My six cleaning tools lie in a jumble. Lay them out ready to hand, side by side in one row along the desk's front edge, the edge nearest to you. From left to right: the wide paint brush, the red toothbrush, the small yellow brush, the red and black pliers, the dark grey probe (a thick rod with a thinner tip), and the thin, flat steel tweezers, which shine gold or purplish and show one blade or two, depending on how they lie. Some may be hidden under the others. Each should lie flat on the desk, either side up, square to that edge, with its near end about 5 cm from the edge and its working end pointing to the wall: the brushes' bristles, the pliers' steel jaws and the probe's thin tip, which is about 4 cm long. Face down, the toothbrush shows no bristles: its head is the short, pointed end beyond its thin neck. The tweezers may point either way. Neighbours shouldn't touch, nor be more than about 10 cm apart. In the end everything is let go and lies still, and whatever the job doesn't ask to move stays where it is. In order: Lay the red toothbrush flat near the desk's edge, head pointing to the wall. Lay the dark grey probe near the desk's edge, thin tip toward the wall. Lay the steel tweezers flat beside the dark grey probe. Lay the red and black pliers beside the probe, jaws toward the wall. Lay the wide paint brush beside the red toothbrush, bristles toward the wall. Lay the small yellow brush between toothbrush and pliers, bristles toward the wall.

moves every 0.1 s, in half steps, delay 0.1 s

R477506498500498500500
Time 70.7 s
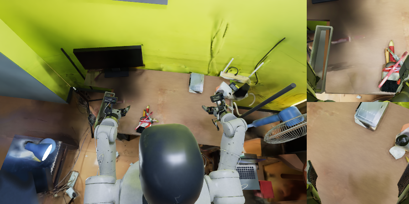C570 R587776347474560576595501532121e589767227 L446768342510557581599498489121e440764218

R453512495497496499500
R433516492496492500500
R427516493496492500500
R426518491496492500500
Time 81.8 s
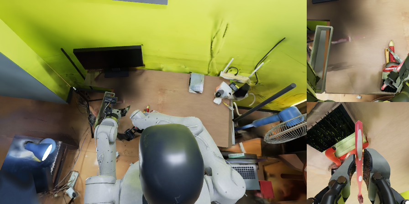C570 R473820323492599514430484569011e547726293 L446768342510557581599498489121e440764218

hold
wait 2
R525500501498498501491
R549500500498494501491
R573500507497492499491
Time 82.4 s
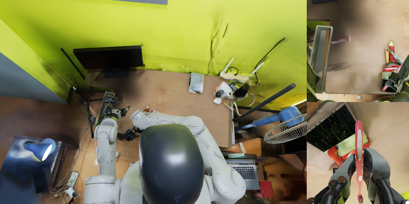C570 R476820322491599513428484568011e552725295 L446768342510557581599498489121e440764218

R579500505497490499491
R581500506497488499491
R555500503497492499491e540466518
R556500505497488499491e536458518
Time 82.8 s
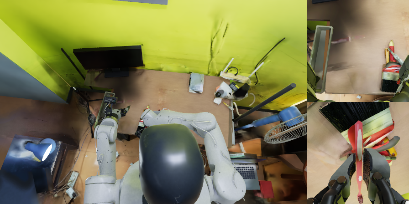C570 R490820322489599509424486563011e565722298 L446768342510557581599498489121e440764218

R566496507497478499491
R576500508496480497491
R575500506495478498491
R577500501493472499491e536448509
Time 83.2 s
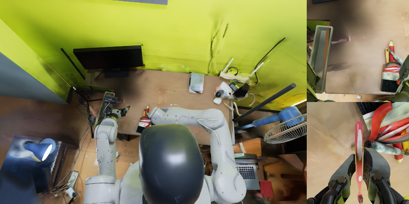C570 R502820322488599504414487549011e573714301 L446768342510557581599498489121e440764218

R556498505495482498491e513448509
R555498510497478495491
R556500505495468498491
R563506504494470496491
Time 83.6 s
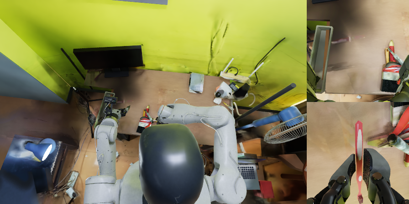C570 R513820322488599497405490531011e576706302 L446768342510557581599498489121e440764218

R559508506494474496491e496466505
R547512505495480496491e488476504
R543516509499484494491
R529520503499490498491
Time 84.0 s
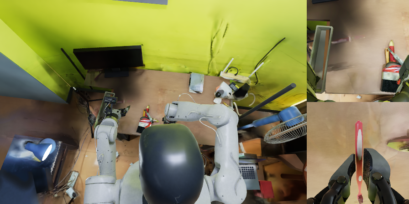C570 R523822322491599491401493516011e577702302 L446768342510557581599498489121e440764218

R525522501
R517524498
R515526499
R509526500
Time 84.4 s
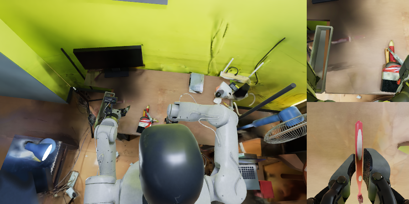C570 R526827323492599491401493514011e577704302 L446768342510557581599498489121e440764218

R506526499
R504524498
R501524497
R499516498
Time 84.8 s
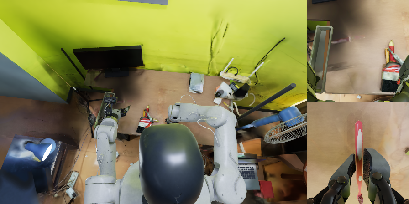C570 R527831323492599491401493514011e576708302 L446768342510557581599498489121e440764218

R499514498
R499514498
R501516497
R499516498
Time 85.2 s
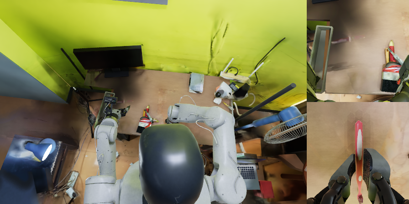C570 R527834323492599491401493514011e575710301 L446768342510557581599498489121e440764218

R500516500
R499516498
R501512497
R501506497500498500515
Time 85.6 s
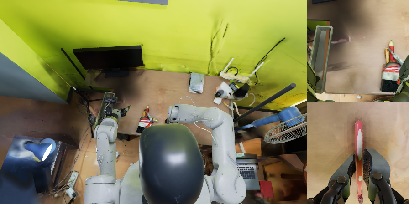C570 R527837322492599491401493514011e574712301 L446768342510557581599498489121e440764218

R500502500500500500515
R500500500500500500512
hold
hold
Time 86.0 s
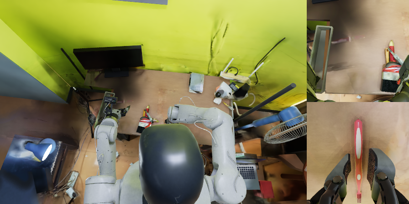C570 R527837323492599491401493514024e574712301 L446768342510557581599498489121e440764218

hold
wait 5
R500476500
R500450500
R490430507502496499500
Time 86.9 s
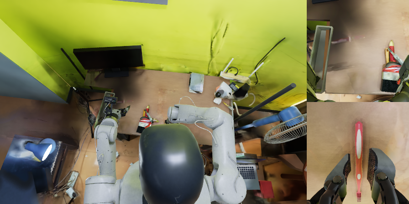C570 R527833322492599491401494513024e574709302 L446768342510557581599498489121e440764218

R480422508502492499500
R460438509504484500500
R447456511508476498500
R442474505510468497505
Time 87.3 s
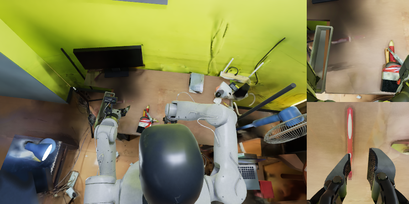C570 R521821323495600493400495502024e572700302 L446768342510557581599498489121e440764218

R443482507510464497505
R451488505510464497506
R457492508513464498500
R464496505511464499500
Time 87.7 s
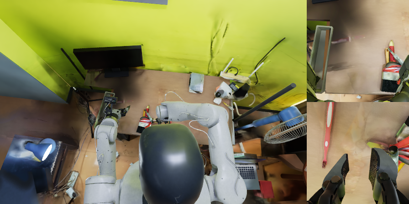C570 R511818324497600500403497476032e562697302 L446768342510557581599498489121e440764218

R469498505510464497500
R471498506508470498505
R473496505507476501505
R476496506504486500505
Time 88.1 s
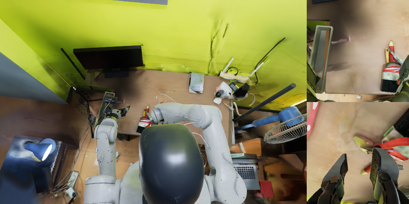C570 R505818325497600505411499455036e555696301 L446768342510557581599498489121e440764218

R477498503504492500500
R475498504e493512499
R476500501e495516498
R476498501
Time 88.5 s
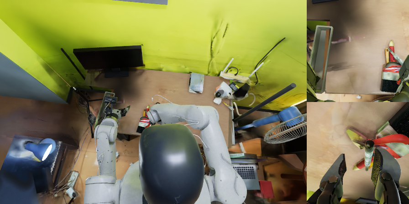C570 R500817326497600507413501451038e553697301 L446768342510557581599498489121e440764218

R480498501
R482498500
R485500501
R485500501
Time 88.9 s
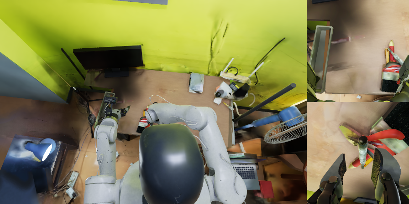C570 R497817326497600507413501451038e551698300 L446768342510557581599498489121e440764218

R485498501
R487498500e503516501
R493500499e507514501
R496502497
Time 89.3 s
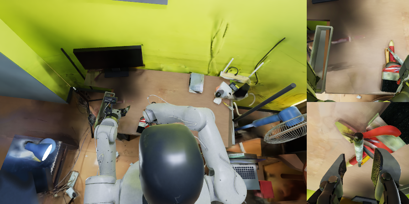C570 R495817326497600507413501451038e550700300 L446768342510557581599498489121e440764218

hold
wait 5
R499514512494500496496
R496528522488500495500
R494542523493500495500
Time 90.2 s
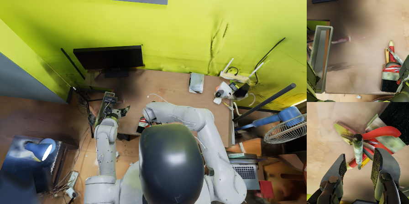C570 R495819329499600502412500452036e548704299 L446768342510557581599498489121e440764218

R494552514496500497500
R496544505
R497532499e497542490
R497520499e504530494
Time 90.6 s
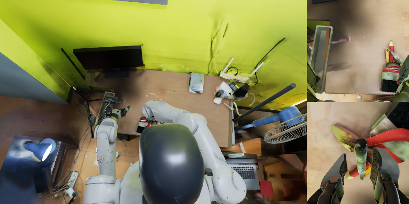C570 R494828331500600501413501451035e544713296 L446768342510557581599498489121e440764218

R497514495
R499506498500500500466
R500502500500498500466
R498500501500498500480
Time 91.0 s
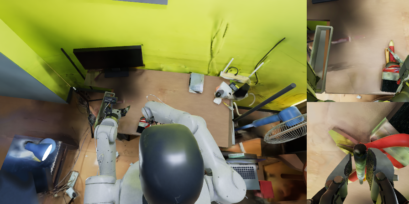C570 R494829331500600500413500452016e544716296 L446768342510557581599498489121e440764218

R500500500500500500486
R500500500500500500485
R500500500500498500486
R498490501
